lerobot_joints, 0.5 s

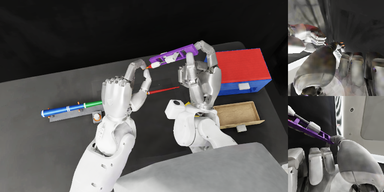R joints 18 -17 61 111 -60 -44 31, 446 -111 471, 49 46 74, -77 63 12, 7, tips -36 -87 192, -35 -99 191, -19 -77 100, 0 -79 94, 19 -84 81. L joints 28 -15 52 93 -131 -45 5, 481 -15 372, 62 -79 5, 53 46 71, 1, tips -36 92 188, -36 99 188, -17 76 101, 2 78 95, 22 81 85. Camera 191 52 875, 38 -8 -92, -20 -98 0
{"right_j1.pos": 18.4, "right_j2.pos": -16.8, "right_j3.pos": 60.9, "right_j4.pos": 111.3, "right_j5.pos": -60.5, "right_j6.pos": -43.6, "right_j7.pos": 30.8, "right_grip.pos": 7, "right_thumb_x.pos": -36.2, "right_thumb_y.pos": -87.2, "right_thumb_z.pos": 192.2, "right_index_x.pos": -34.5, "right_index_y.pos": -99.5, "right_index_z.pos": 191.1, "right_middle_x.pos": -18.9, "right_middle_y.pos": -76.7, "right_middle_z.pos": 99.8, "right_ring_x.pos": -0.2, "right_ring_y.pos": -79.0, "right_ring_z.pos": 93.8, "right_little_x.pos": 19.3, "right_little_y.pos": -84.1, "right_little_z.pos": 81.2, "left_j1.pos": 27.8, "left_j2.pos": -15.5, "left_j3.pos": 51.7, "left_j4.pos": 92.6, "left_j5.pos": -131.4, "left_j6.pos": -44.7, "left_j7.pos": 5.0, "left_grip.pos": 1, "left_thumb_x.pos": -36.3, "left_thumb_y.pos": 92.3, "left_thumb_z.pos": 188.4, "left_index_x.pos": -35.5, "left_index_y.pos": 98.7, "left_index_z.pos": 188.2, "left_middle_x.pos": -16.5, "left_middle_y.pos": 76.1, "left_middle_z.pos": 101.2, "left_ring_x.pos": 1.9, "left_ring_y.pos": 78.0, "left_ring_z.pos": 94.6, "left_little_x.pos": 21.6, "left_little_y.pos": 80.9, "left_little_z.pos": 84.9}

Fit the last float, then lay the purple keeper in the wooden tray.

{"right_j1.pos": 18.4, "right_j2.pos": -16.8, "right_j3.pos": 60.9, "right_j4.pos": 111.3, "right_j5.pos": -60.5, "right_j6.pos": -43.7, "right_j7.pos": 30.8, "right_grip.pos": 0, "right_thumb_x.pos": -35.8, "right_thumb_y.pos": -87.4, "right_thumb_z.pos": 192.0, "right_index_x.pos": -34.5, "right_index_y.pos": -99.4, "right_index_z.pos": 191.1, "right_middle_x.pos": -18.9, "right_middle_y.pos": -76.7, "right_middle_z.pos": 99.8, "right_ring_x.pos": -0.2, "right_ring_y.pos": -78.9, "right_ring_z.pos": 93.9, "right_little_x.pos": 19.3, "right_little_y.pos": -84.1, "right_little_z.pos": 81.2, "left_j1.pos": 27.4, "left_j2.pos": -14.2, "left_j3.pos": 51.4, "left_j4.pos": 96.2, "left_j5.pos": -135.6, "left_j6.pos": -42.3, "left_j7.pos": 0.7, "left_grip.pos": 1, "left_thumb_x.pos": -36.6, "left_thumb_y.pos": 91.9, "left_thumb_z.pos": 188.8, "left_index_x.pos": -35.7, "left_index_y.pos": 99.3, "left_index_z.pos": 188.7, "left_middle_x.pos": -16.5, "left_middle_y.pos": 76.1, "left_middle_z.pos": 101.2, "left_ring_x.pos": 1.9, "left_ring_y.pos": 78.0, "left_ring_z.pos": 94.6, "left_little_x.pos": 21.5, "left_little_y.pos": 80.9, "left_little_z.pos": 84.9}
